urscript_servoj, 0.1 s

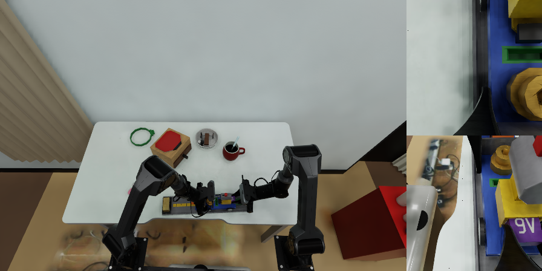R joints 3 134 -33 -76 -51 -16, 220 -116 66, 0 76 -64, 100 1 2, 25. L joints -40 132 -48 60 -23 -13, 216 6 31, 1 -50 -86, -100 -3 0, 60. Camera -110 18 1065, 57 1 -82, 0 -100 -1
servoj([0.0582, 2.3308, -0.5706, -1.3342, -0.8922, -0.2799]) # right
rq_move(190) # right
servoj([-0.6923, 2.3011, -0.8320, 1.0491, -0.4060, -0.2337]) # left
rq_move(102) # left

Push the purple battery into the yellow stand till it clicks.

servoj([0.0783, 2.3255, -0.5666, -1.3258, -0.9195, -0.2835]) # right
rq_move(254) # right
servoj([-0.7100, 2.2892, -0.8502, 1.0284, -0.4454, -0.2147]) # left
rq_move(207) # left
